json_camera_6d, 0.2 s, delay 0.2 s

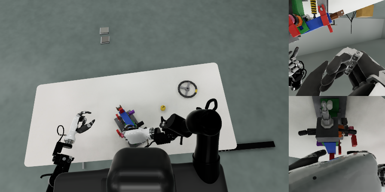R -66 186 1021, -25 3 97, -85 48 -23, 40, tips -36 113 223, -30 170 204, -40 120 159, -60 125 150, -80 130 142. L -283 113 1069, 85 -48 21, -53 -79 32, 41, tips 36 116 225, 30 173 207, 41 123 159, 61 128 151, 82 135 145. Camera 1224, -2 -41 -91
{"right": {"position": [-0.066, 0.186, 1.021], "rotation": [0.470, 0.878, 0.096, -0.847, 0.479, -0.231], "gripper": 0.040, "thumb": [-0.036, 0.113, 0.223], "index": [-0.030, 0.170, 0.204], "middle": [-0.040, 0.120, 0.159], "ring": [-0.060, 0.125, 0.150], "little": [-0.080, 0.130, 0.142]}, "left": {"position": [-0.283, 0.113, 1.069], "rotation": [-0.016, 0.385, 0.923, -0.526, -0.788, 0.320], "gripper": 0.041, "thumb": [0.036, 0.116, 0.225], "index": [0.030, 0.173, 0.207], "middle": [0.041, 0.123, 0.159], "ring": [0.061, 0.128, 0.151], "little": [0.082, 0.135, 0.145]}}

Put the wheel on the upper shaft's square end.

{"right": {"position": [-0.073, 0.154, 1.034], "rotation": [0.390, 0.914, 0.110, -0.887, 0.405, -0.221], "gripper": 0.039, "thumb": [-0.036, 0.113, 0.223], "index": [-0.030, 0.170, 0.204], "middle": [-0.040, 0.120, 0.159], "ring": [-0.060, 0.125, 0.150], "little": [-0.080, 0.130, 0.142]}, "left": {"position": [-0.283, 0.113, 1.069], "rotation": [-0.016, 0.385, 0.923, -0.526, -0.788, 0.320], "gripper": 0.044, "thumb": [0.036, 0.117, 0.224], "index": [0.031, 0.172, 0.207], "middle": [0.041, 0.123, 0.159], "ring": [0.061, 0.128, 0.151], "little": [0.082, 0.135, 0.145]}}
